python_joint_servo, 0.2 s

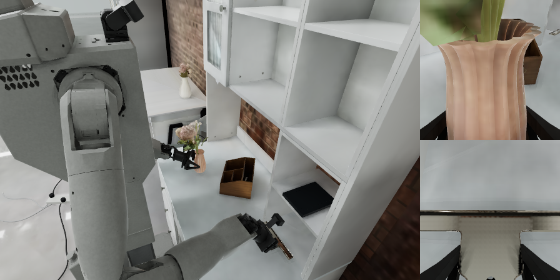R joints 8 -44 21 96 -55 -31 -22, 514 -349 59, 63 1 -78, 3 -100 1, 56. L joints -27 21 -5 -94 12 -18 32, 404 187 86, 76 -64 -15, -64 -77 -1, 67. Camera 76 -779 940, 31 77 -56, 93 -37 0
right.servo_j([0.138, -0.766, 0.372, 1.677, -0.964, -0.545, -0.377])
right.gripper.move(0.056)
left.servo_j([-0.475, 0.366, -0.085, -1.644, 0.218, -0.318, 0.553])
left.gripper.move(0.067)

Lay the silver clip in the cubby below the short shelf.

right.servo_j([0.063, -0.737, 0.391, 1.590, -0.957, -0.554, -0.358])
right.gripper.move(0.015)
left.servo_j([-0.476, 0.381, -0.132, -1.657, 0.201, -0.318, 0.591])
left.gripper.move(0.060)
